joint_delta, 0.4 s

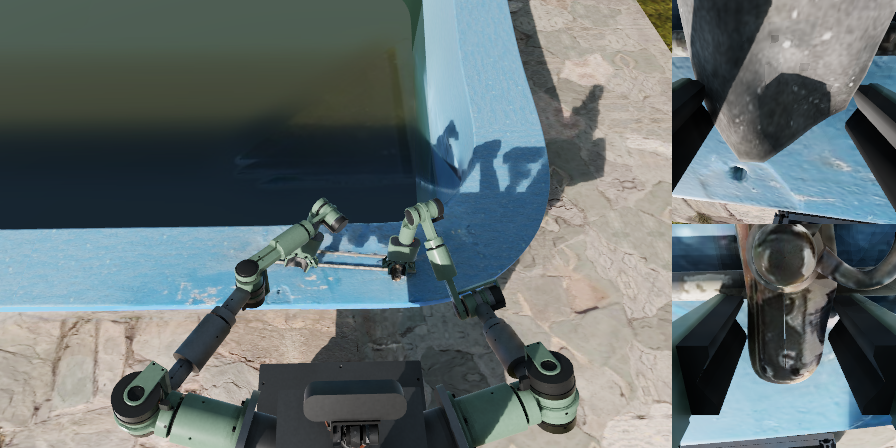R joints 147 -88 -93 -62 18 120 30, 499 -214 26, -10 0 -100, -12 -99 1, 39. L joints 10 106 -14 -17 -75 97 -35, 526 148 29, -17 28 -94, -22 -94 -24, 61. Camera -86 40 1388, 50 -3 -87, -3 -100 1

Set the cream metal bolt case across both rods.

R501499499506499500500496 L500500493504506499502496
